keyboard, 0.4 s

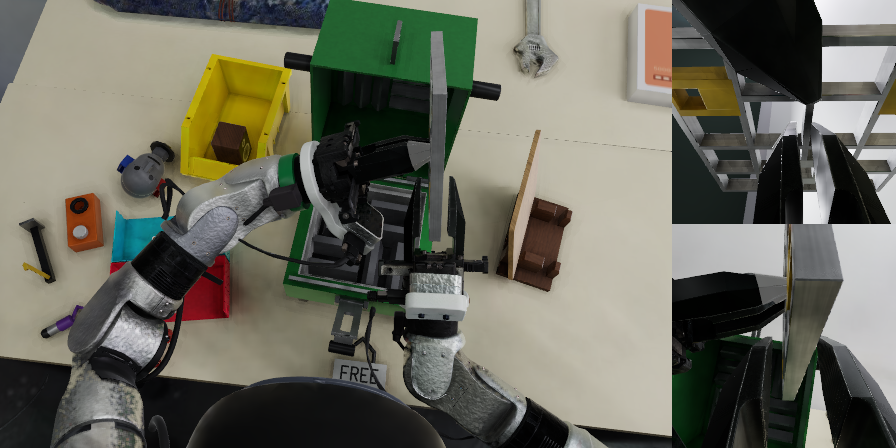R 91 437 224, -1 -54 84, 99 -15 -8, 21. L 80 405 249, 93 -36 5, 13 47 87, 4. Camera 683, 0 92 40, 100 0 0

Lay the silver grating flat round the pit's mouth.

R> d27 f35 s32 k1 L> d1 f2 s3 j1 x4
